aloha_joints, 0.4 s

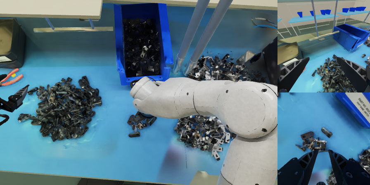R joints -151 82 128 -106 145 38 -21, 329 -38 78, -1 -1 -100, 75 -66 0, 33. L joints 129 -42 -152 -121 -37 53 -48, 361 413 273, 77 -28 -58, -36 -93 -3, 82. Camera 149 -11 974, 29 2 -96, 7 -100 0
[2.256, -0.728, -2.656, -2.105, -0.653, 0.918, -0.843, 1.00, -2.631, 1.423, 2.241, -1.848, 2.530, 0.658, -0.363, 0.40]

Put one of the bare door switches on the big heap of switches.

[2.256, -0.728, -2.656, -2.105, -0.653, 0.918, -0.843, 1.00, -2.650, 1.439, 2.243, -1.820, 2.531, 0.658, -0.361, 0.40]
